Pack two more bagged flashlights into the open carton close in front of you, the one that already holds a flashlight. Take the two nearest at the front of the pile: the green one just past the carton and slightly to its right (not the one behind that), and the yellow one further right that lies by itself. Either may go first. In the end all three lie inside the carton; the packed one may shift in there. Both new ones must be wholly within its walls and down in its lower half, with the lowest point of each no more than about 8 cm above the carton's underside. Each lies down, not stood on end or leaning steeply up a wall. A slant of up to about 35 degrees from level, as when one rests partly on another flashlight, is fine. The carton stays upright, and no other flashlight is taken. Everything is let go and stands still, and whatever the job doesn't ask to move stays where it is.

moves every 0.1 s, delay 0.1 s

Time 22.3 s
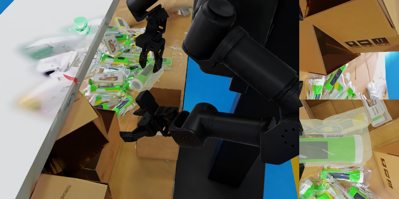C550 R503708465487598484413496549040e528626542 L477707396428558538547501588095e588623337

R517502467500488499490e475491478
R510500481501492500490
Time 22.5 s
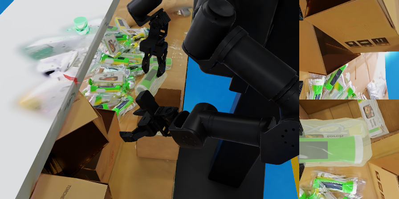C550 R506709458489598482409498542040e525626538 L477707396428558538547501588095e588623337

R510500479500493500490
R513501473500491499490
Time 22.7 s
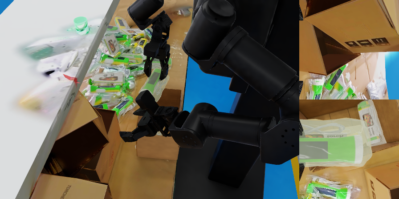C550 R509709453490598482407497536040e520625533 L477707396428558538547501588095e588623337

R519501466499488498490e479494471
R512501478499492499490e484490482
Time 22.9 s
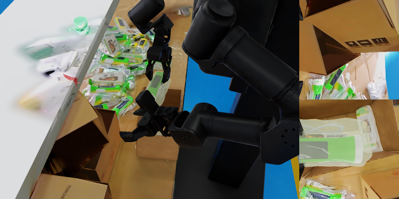C550 R512709448493598481405499531040e518625530 L477707396428558538547501588095e588623337

R508507482500493501490
R511513477500491500490
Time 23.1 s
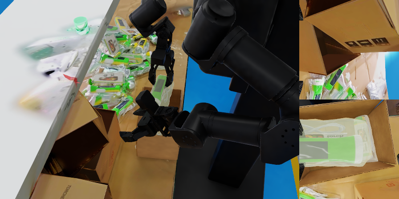C550 R514710443493598480403498525040e515624525 L477707396428558538547501588095e588623337

R518516472500490498490
R513524483500494499490
